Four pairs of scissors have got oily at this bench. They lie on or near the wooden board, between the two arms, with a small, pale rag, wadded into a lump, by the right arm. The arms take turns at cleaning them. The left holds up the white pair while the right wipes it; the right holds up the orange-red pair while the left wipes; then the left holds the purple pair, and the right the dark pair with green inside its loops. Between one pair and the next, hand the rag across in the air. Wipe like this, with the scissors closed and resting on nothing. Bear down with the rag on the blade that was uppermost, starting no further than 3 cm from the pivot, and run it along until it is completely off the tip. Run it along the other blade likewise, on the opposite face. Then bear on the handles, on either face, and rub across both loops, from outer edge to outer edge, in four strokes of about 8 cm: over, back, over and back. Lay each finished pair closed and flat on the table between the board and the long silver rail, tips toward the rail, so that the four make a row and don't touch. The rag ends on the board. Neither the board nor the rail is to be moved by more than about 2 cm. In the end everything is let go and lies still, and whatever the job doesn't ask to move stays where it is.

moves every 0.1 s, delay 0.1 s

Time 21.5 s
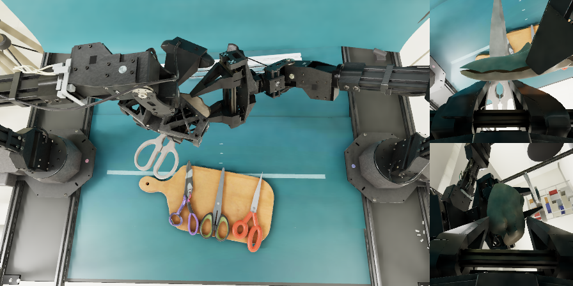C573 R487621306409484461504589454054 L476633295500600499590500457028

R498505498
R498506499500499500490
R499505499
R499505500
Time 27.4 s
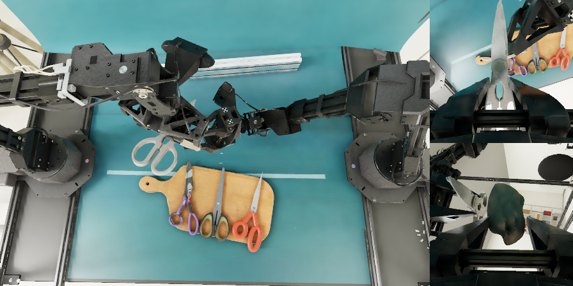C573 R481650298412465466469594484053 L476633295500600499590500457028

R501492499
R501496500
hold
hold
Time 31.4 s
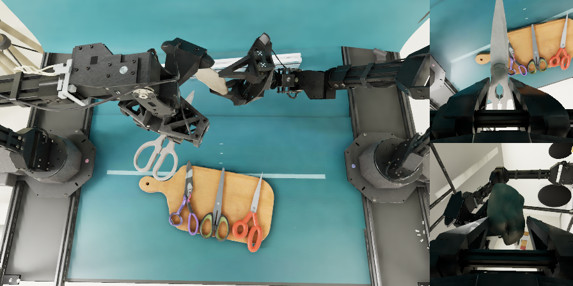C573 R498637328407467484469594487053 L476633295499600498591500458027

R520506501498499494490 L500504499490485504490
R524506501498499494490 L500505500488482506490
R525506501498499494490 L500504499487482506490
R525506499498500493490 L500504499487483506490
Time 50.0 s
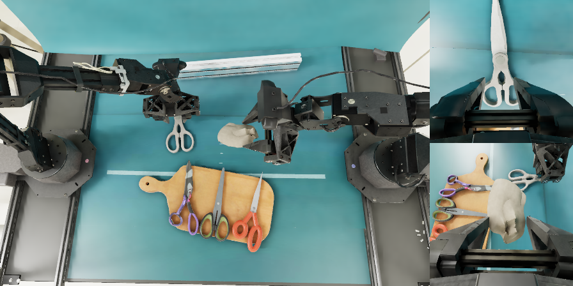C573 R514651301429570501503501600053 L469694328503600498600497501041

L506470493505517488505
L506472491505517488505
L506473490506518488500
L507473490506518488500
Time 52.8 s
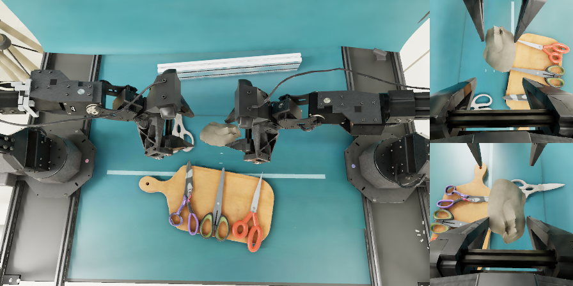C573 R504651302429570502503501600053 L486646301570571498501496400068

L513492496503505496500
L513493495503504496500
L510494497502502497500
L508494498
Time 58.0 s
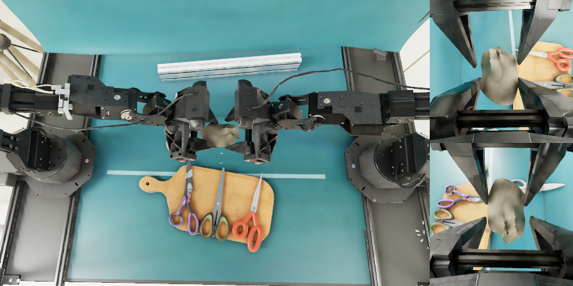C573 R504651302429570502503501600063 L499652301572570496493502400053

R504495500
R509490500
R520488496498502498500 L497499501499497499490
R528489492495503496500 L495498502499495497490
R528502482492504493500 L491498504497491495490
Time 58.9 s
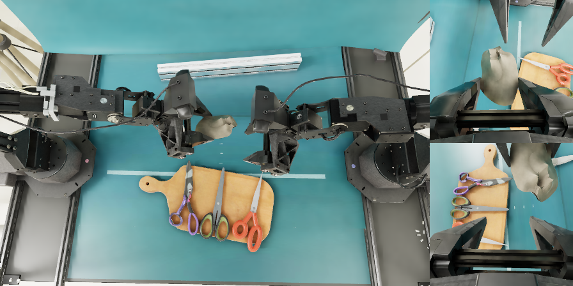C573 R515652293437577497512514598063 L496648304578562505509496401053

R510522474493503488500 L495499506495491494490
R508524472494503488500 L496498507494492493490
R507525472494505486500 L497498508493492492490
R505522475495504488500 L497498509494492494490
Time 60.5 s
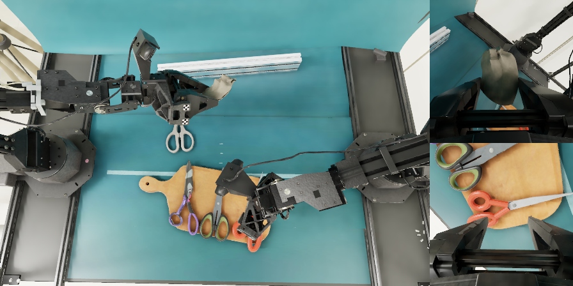C573 R522685261490599495554510584057 L498632317594529519532445423053

R500516493503505493500 L502503511493498494490
R500514497503505494500 L504500511490497492490
R499509499502527496500 L506498515487496490490
R500504499501548498500 L507498516485497490490
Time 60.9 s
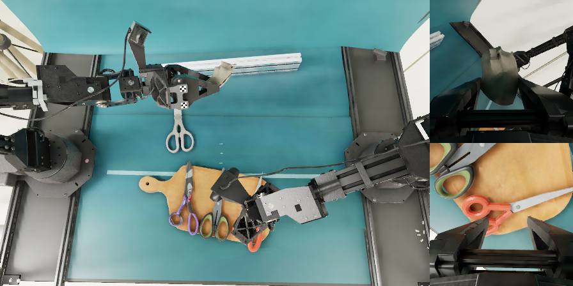C573 R523692258499600498565502576055 L498627322596519520527431433053

R499500500501559500500 L507496516484499489490
R499499500501561500500 L508494515485500489490
R499499501500559500500 L509493514486502490490
R499499501500553500500 L509494512488503492490
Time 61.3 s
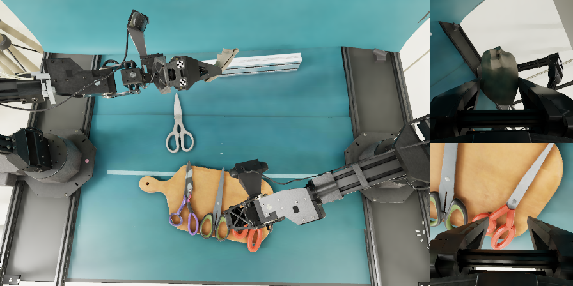C573 R523693258499600499599501512055 L500623327598508519517415451053

R500499502500539499500 L507496509491503495490
R501499502501520499500 L506498507493503497490
R500499503501507499500 L506499506494503498490
R501499503 L506500506494503498490
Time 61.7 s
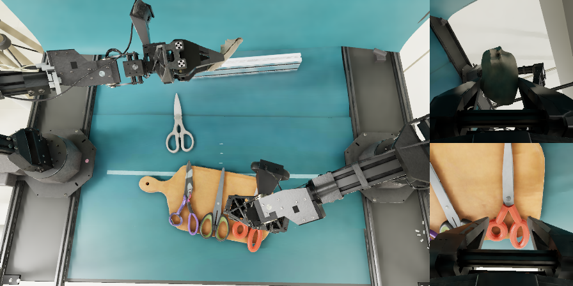C573 R522693257499600499595501470055 L502620330599502516509408461053

R501499503 L506501506493503498490
R500499503 L505502505495503499490
R500499503 L504502505496503499490
R500499502 L505502505495503499490
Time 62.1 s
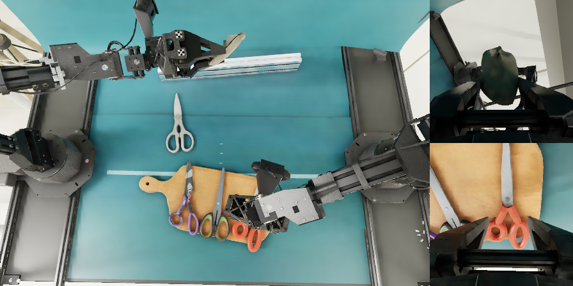C573 R523693258500600499595500469055 L503618332599500512503405469053

R499500502 L504502504496502500490
L504505502
L503505501
L503506501
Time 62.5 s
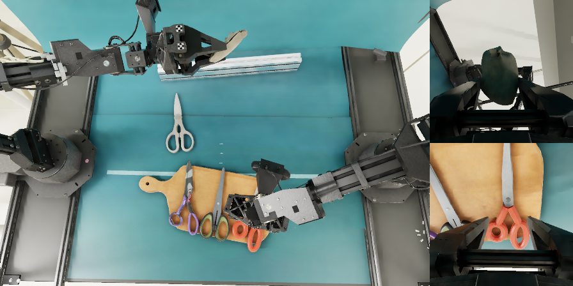C573 R522693258500600500595500469055 L503617333599499510501404472053

L502506501
L502506501
L502505501
L501503501
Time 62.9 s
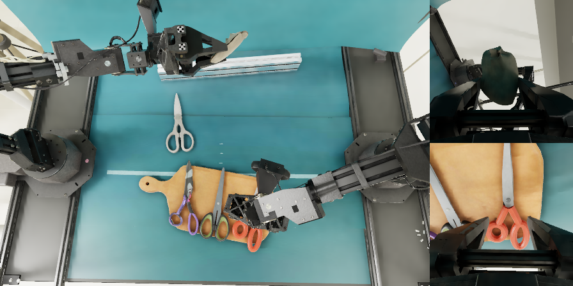C573 R522693258500600500595500469055 L504618333600499510502404473053

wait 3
R501503500
R501506500
R501507500
R502509500
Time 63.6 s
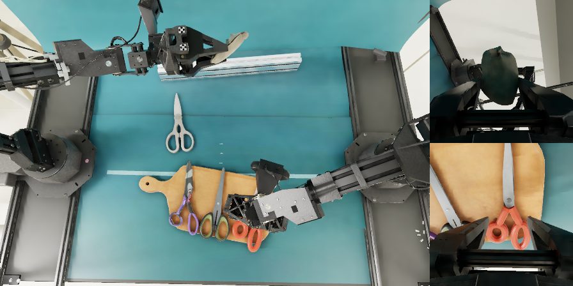C573 R522693258499600500595500469055 L504619333600500510502404473053

R503510500
R504510501
R505510500
R505511502
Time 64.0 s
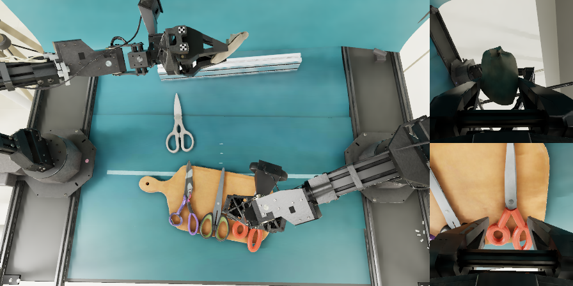C573 R521696258499600499595501469055 L504619333600500510502404473053

R505510501
R504510501
R505511501
R505511501
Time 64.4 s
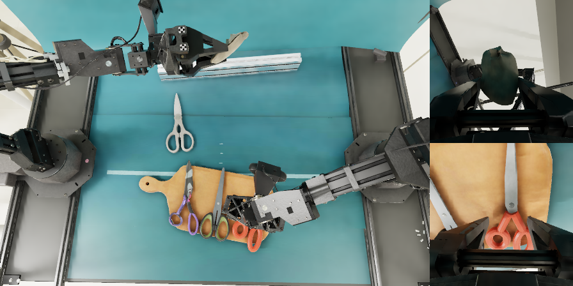C573 R521698258499600499595501469055 L504619333600500510502404473053

R505510501
R505511501
R500500500500500500500
hold
R501499500
hold
R500500500500500500483
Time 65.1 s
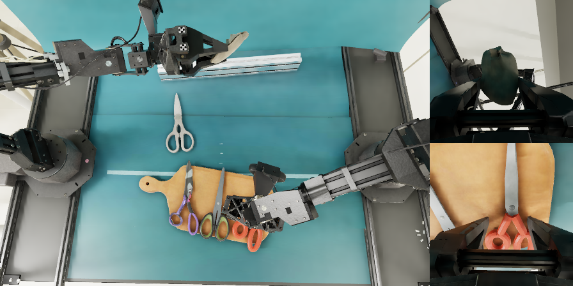C573 R521700258499600499595501469055 L504619333600500510502404473053

R500501500500500500483
R500501500500500500460
R500501500500500500460
R500502500500500500467
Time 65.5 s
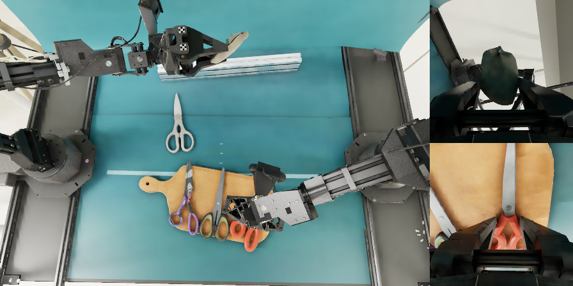C573 R521700258499600499595501469033 L504619333600500510502404473053

R500502500500500500467
R500501500500500501467
R500497500 L498498499498501499490
R500492500 L496496499496501497490
R501479502500497500490 L493493496492503496490
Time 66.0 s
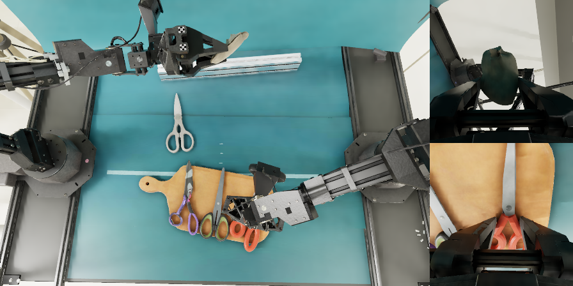C573 R521700258499600500595501469033 L504618333600499509502404474053

R500466503500495500490 L491492491488506495490
R498454507499491502490 L493494488487507496490
R497451512499489503490 L497498486489507497490
R497454514499489503490 L499500487490507498490
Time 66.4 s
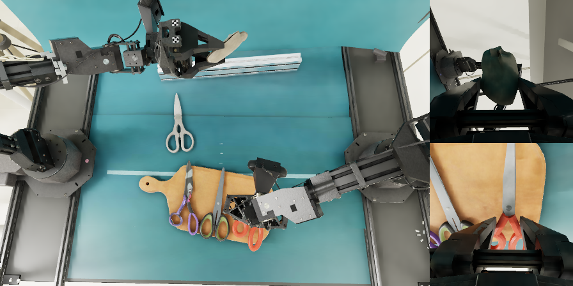C573 R522691259501600500597499476033 L503615331600494503495401487053

R499456517499489502490 L501503486490507499490
R500456520500489502490 L503505486490508500490
R499456521500489502490 L505507487490508500490
R499457522499489502490 L505507487490508500490
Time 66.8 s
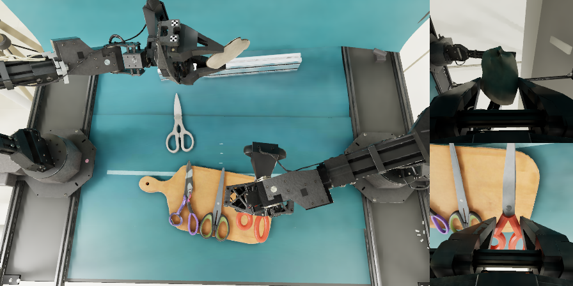C573 R522678265501600500599499490033 L503615327600492496492400498053

R500457524499490501490 L506504487490508500490
R501457525499491502490 L506502487490508500490
R501458525499491502490 L507502486490508500490
R501458525499490502490 L507502486490508501490
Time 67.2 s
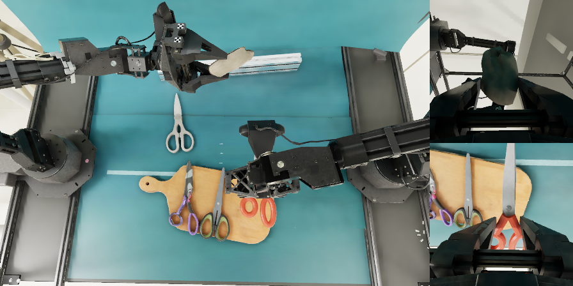C573 R523666274502600500600498502033 L505616324599491488493401511053

R502459525500490501490 L507502486491509501490
R502459525500491502490 L507502486491509501490
R501459526500491502490 L507502486490509501490
R502460526499491502490 L507501487490508501490
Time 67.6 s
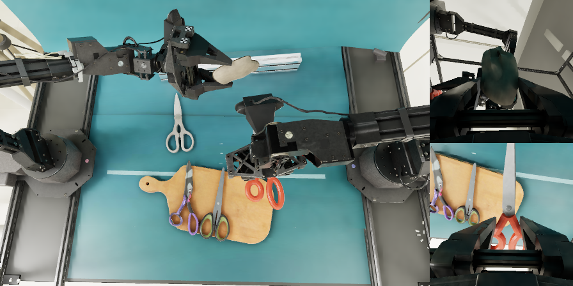C573 R524654282503600500599498515033 L507617320598491480495403523053

R502459526499491502490 L507502486491509501490
R502458526500490503490 L508502486490509501490
R502460523500491503490 L507502487491509502490
R503465519500492503490 L508502484490509502490
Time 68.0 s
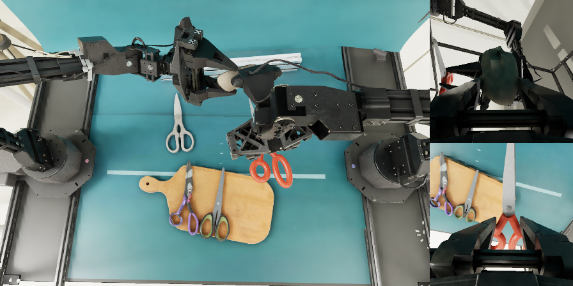C573 R524643292503600500597497526033 L509618317595490472500406534053

R503468516500493504490 L510502482489511503490
R502478509500495503490 L507501485492508502490
R501485504500498503490 L506501484496506501490
R501491501 L506500484498505500490
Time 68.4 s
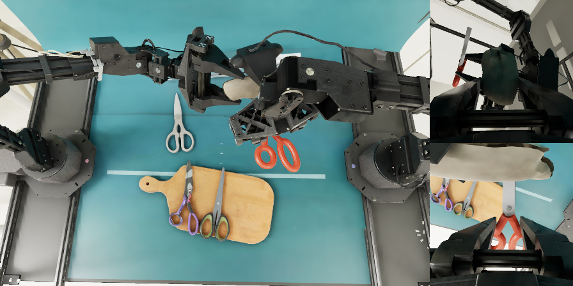C573 R525636296502600500595498532033 L511619313592489463506410542053

R501492500 L506500482497505500490
R501492500 L506500484497504500490
R501492500 L505500487497503501490
R501494500 L504499489498503500490
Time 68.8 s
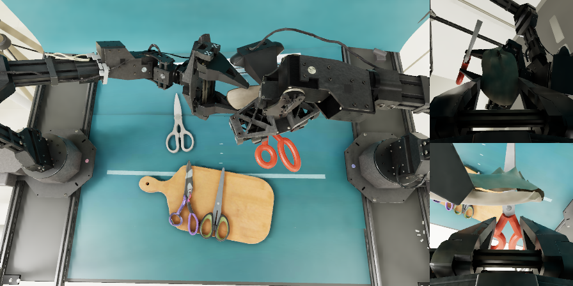C573 R525635296501600500594499533033 L513620308591489459509410543053

R500497500 L504498489499503500490
L504499489
L503499488
L502499491
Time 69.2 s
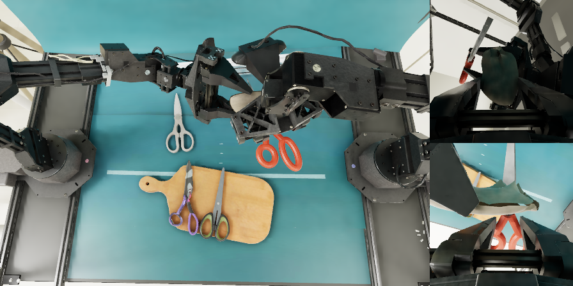C573 R525634296500600500594500533033 L514620305590489457510410543053

L501499494
L501498498
L500498498
L500498497
L500498497
L500499498
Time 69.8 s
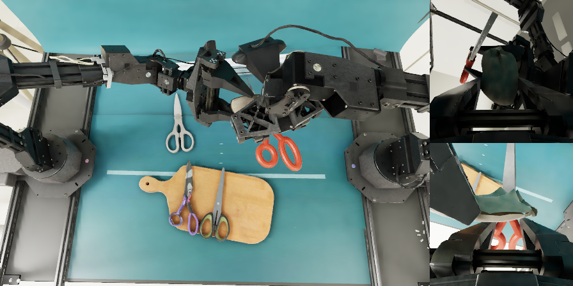C573 R525634296500600500594500533033 L515620304589489457510410543053

hold
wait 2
L500502498499501500490
L501504496
L502505497
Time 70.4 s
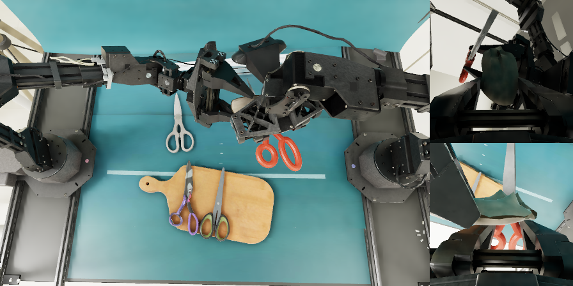C573 R525634296500600500594500533033 L515620303589488457510411544053

L502508497
L502510498501501500490
L501508498
L501510498
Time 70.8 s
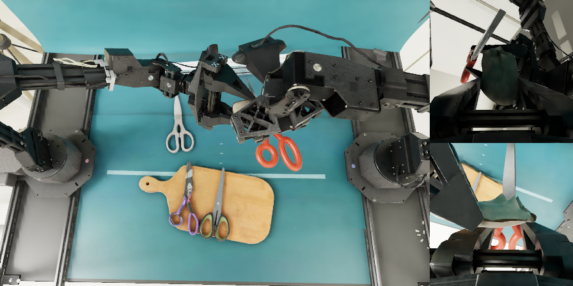C573 R525634296500600500594500533033 L516621302589488456510411544053

L500511500
L500513500
L499514500
L499516499
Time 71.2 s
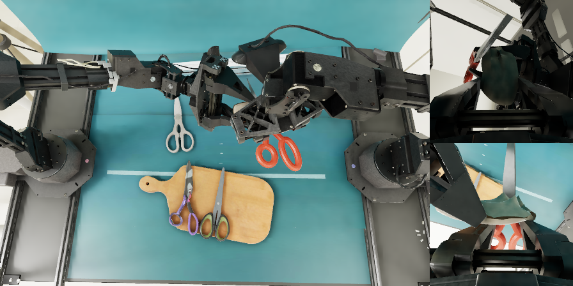C573 R525634296500600500594500533033 L516623302589487455509410544053

L499517499
L500500500500500500490
hold
hold
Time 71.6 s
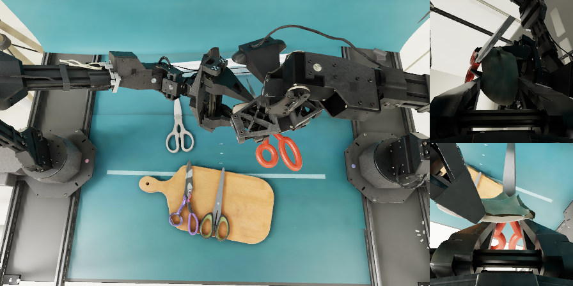C573 R525634296500600500594500533033 L516623302588486456508411544052

hold
L499503502
L497506504501499501490
L495510510503498502490
L493512517504496503490
L491514525505494503490
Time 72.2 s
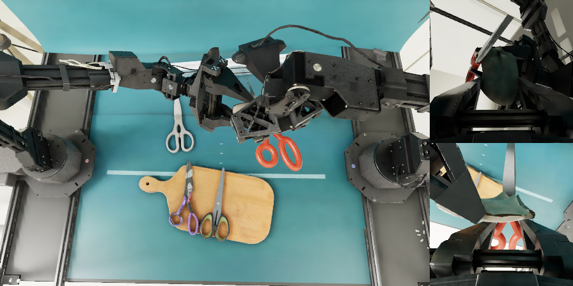C573 R525634297500600500594500533033 L516623302588487455508410543052

L490515531505493503490
R500500498 L489515533505492503490
R500499498 L489514531505493503490
R500499498 L489513528505493502490
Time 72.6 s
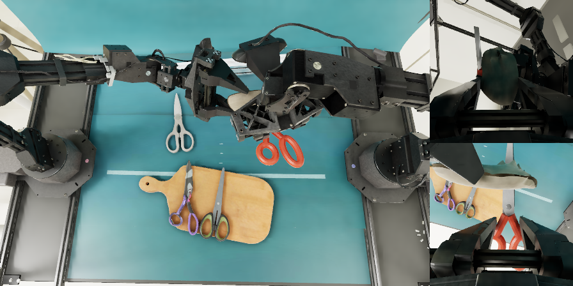C573 R525634297500600500595500533032 L513627311591491461508408539052

R500500498 L490514526504494502490
L490515525504494502490
L490516524504494502490
L490520524504494502490
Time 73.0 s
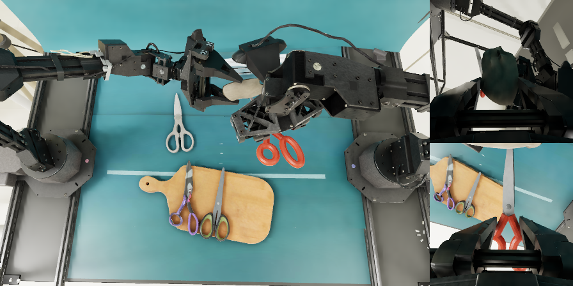C573 R525634297500600500594500533032 L511630318594495466507406534052

L491521524503494503490
L491522524502495503490
L491523524502495503490
L491523521502495501490
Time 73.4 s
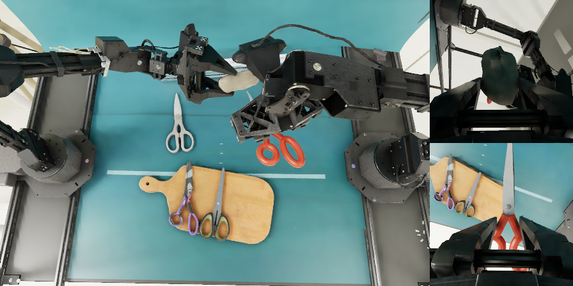C573 R525634297500600500594500533032 L509635326596498472507405531052

L492521518501495499490
L495527509502494494490
L498532502504494490490
L501539494506494486490
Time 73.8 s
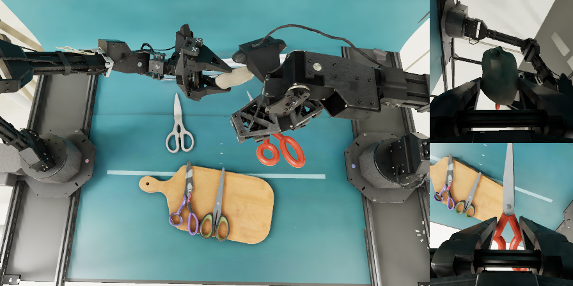C573 R525634297500600500594500533032 L507642331597494478500403526052

L503541489506495484490
L501529491503496490490
L501525488503497490490
L503525484505497488490
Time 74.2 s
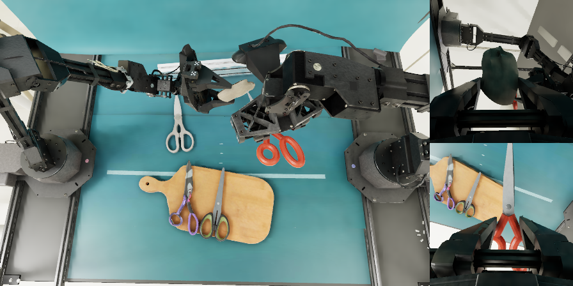C573 R525634297500600500594500533032 L509653328596480482483403518052

L506515473504501490490
L508502463502505493490
L507493470501505496490
L508490471501506496490
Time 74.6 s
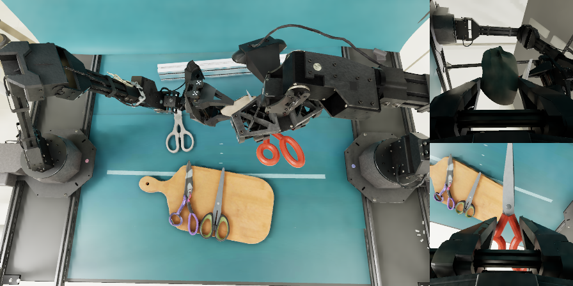C573 R525634297500600500594500533032 L511657318593471479474405515052

L509486470502507496490
L508485471502506497490
L508485470502506497490
L507482475501505496490
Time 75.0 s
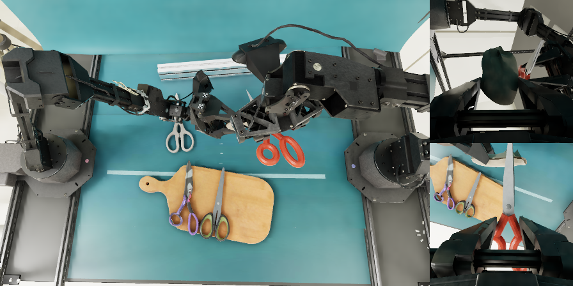C573 R525634297500600500594500533032 L515654308591469471473405516052

L506482479501505496490
L504483483501504497490
L503485486501503497490
L501487490501502497490
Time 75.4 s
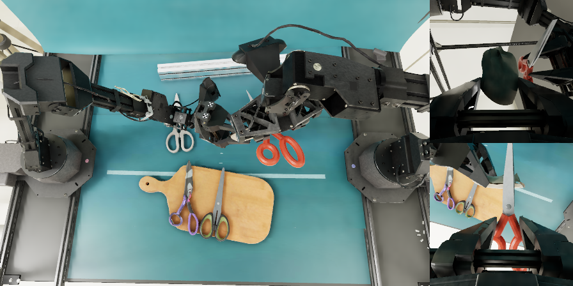C573 R525634297500600500594500533032 L517651300588468466472405516052

L501488493500502497490
L501488494500502497490
L501488493500502497490
L501488492501502498490
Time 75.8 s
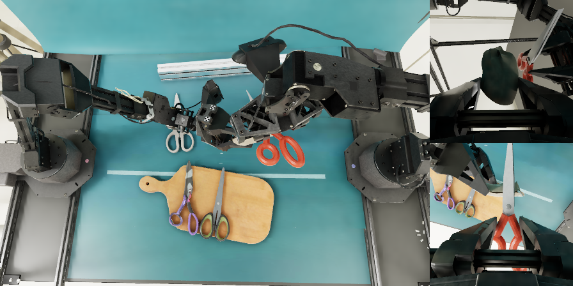C573 R525634297500600500594500533032 L518650298587467464472406517052

L500488492501502498490
L500489494501501497490
L499490496
L499491499
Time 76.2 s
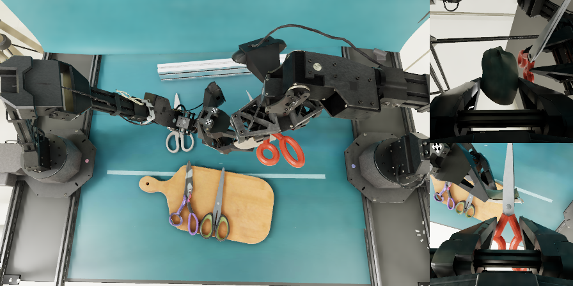C573 R525634297500600500594500533032 L518649295587467462472406517052

L499491500
L499491500
L499491500
L499492501
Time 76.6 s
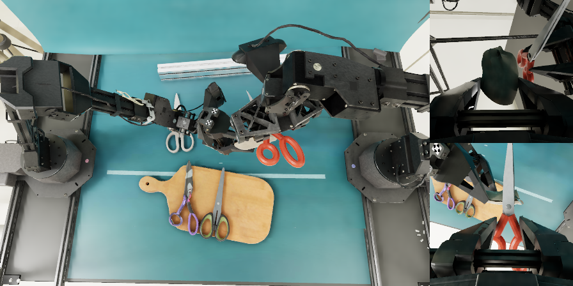C573 R525634297500600500594500533032 L519648295586467462471406517052

L499495500
L499498500
hold
hold
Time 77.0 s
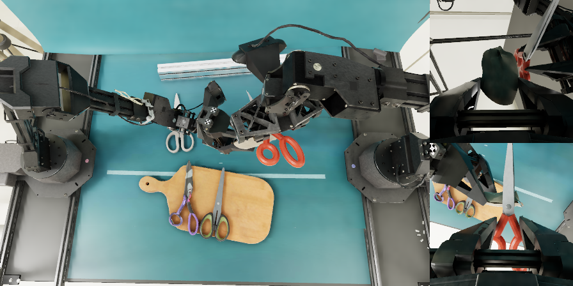C573 R525634297500600500594500533032 L518647295586465462469406517052

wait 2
L499497501
L499495502
L498493503
L498494503
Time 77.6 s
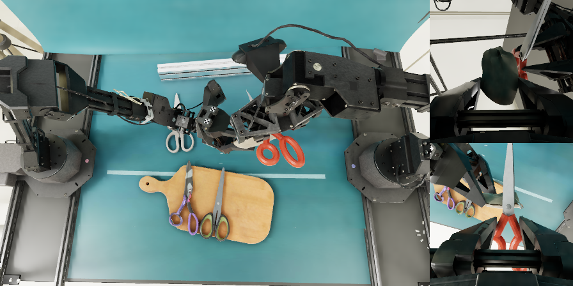C573 R525633297500600500594500533032 L518645295585464462468407516052

L498495504
L499496505
L499497506
L498495506
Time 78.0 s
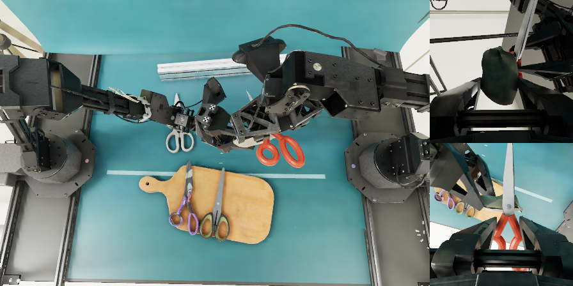C573 R525633297500600500594500533032 L518643295585465461469406516052

L498493507
L500500500500500500490
L500500500
hold
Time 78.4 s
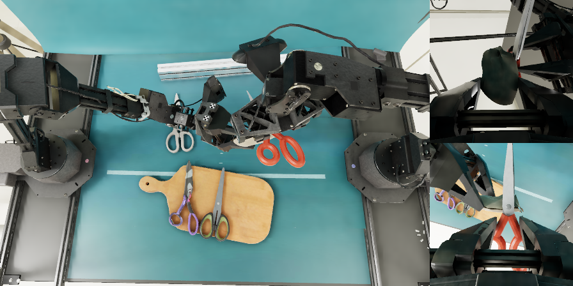C573 R525633297499600500594501533032 L518642295585466461470406516052

hold
L498498507499499500490
L497497512498498501490
L494499519498497501490
L492499526498495502490
L490500532498494502490
R500500497 L490500537498492502490
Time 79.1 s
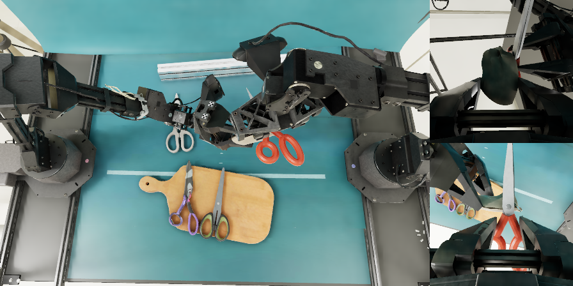C573 R525633298499600500595501532032 L516642296586466461471406516052

R501500495 L490500542497491502490
R500500495 L490498542497491501490
R500500497 L490498537498493502490
L490498530498494502490
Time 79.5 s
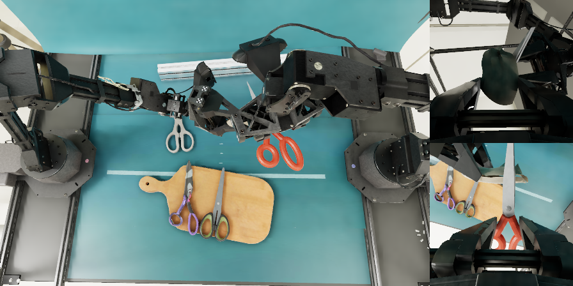C573 R525633296500600500594501533031 L514641307589467468470406515052

R500500503 L490499527498495503490
R500500503 L491500526498495503490
R500500503 L491499526498495503490
R500500503 L491499525498496503490
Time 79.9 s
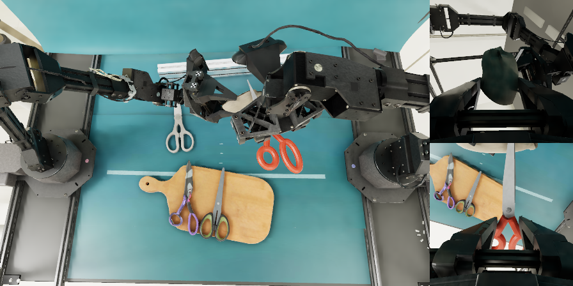C573 R525633296500600499594501534030 L512639316591467474470406514052

R500500503 L490497524498496503490
L490497524498496503490
L490498524498496504490
L491501523498496504490
